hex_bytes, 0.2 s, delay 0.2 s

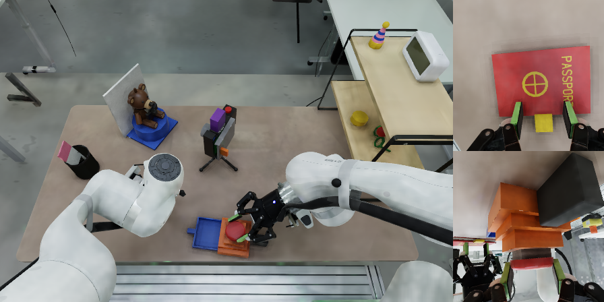R 40 790 238, -76 57 -31, 38 0 -93, 55. L -199 855 329, -23 97 11, 42 0 91, 56. Camera 879, 1 85 53, 100 -2 0

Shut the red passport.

800800800800800800D197D27EB6D57FA77A7E05BE
